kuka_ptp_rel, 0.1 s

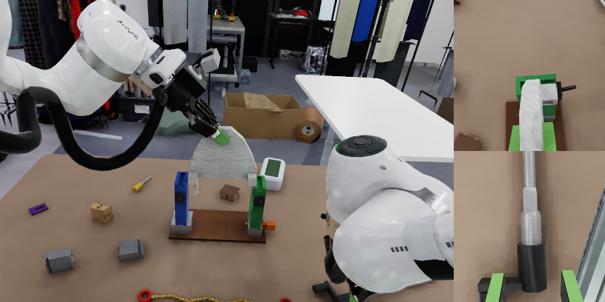R joints 14 -27 19 -162 -4 134 110, 306 -261 56, 7 -21 -97, -96 -29 -1, 44. L joints -36 1 11 -111 -52 123 91, 515 4 275, -1 -72 -69, -100 0 1, 15. Camera -115 16 593, 87 -3 -49, -1 -100 6

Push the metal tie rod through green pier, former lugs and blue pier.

R: PTP_REL {A1 -0.30, A2 0.76, A3 0.17, A4 -0.37, A5 -0.28, A6 1.10, A7 0.23}
R: GRIP(44.0)
L: PTP_REL {A1 0.07, A2 -0.13, A3 0.04, A4 -0.39, A5 -0.89, A6 0.18, A7 0.71}
L: GRIP(0.0)
